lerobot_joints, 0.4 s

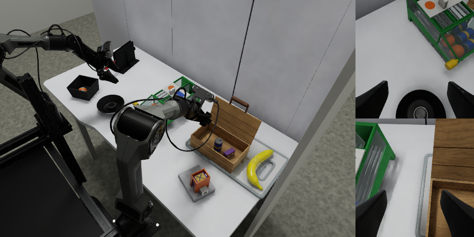R joints 16 95 -57 0 12 7, 414 -169 145, 66 25 -71, 21 -97 -15, 69. L joints -3 69 -43 -30 36 53, 293 212 191, 52 -38 -77, -59 -81 1, 79. Camera -122 -603 836, 48 49 -73, 72 -70 0
{"right_j1.pos": 16.2, "right_j2.pos": 94.8, "right_j3.pos": -56.6, "right_j4.pos": 0.0, "right_j5.pos": 12.1, "right_j6.pos": 6.8, "right_grip.pos": 69, "left_j1.pos": -3.1, "left_j2.pos": 68.6, "left_j3.pos": -43.2, "left_j4.pos": -29.7, "left_j5.pos": 36.4, "left_j6.pos": 52.9, "left_grip.pos": 80}

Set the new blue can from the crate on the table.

{"right_j1.pos": 9.5, "right_j2.pos": 91.0, "right_j3.pos": -44.0, "right_j4.pos": 6.4, "right_j5.pos": -0.8, "right_j6.pos": -1.4, "right_grip.pos": 70, "left_j1.pos": -3.1, "left_j2.pos": 68.6, "left_j3.pos": -43.2, "left_j4.pos": -29.7, "left_j5.pos": 36.4, "left_j6.pos": 52.9, "left_grip.pos": 80}
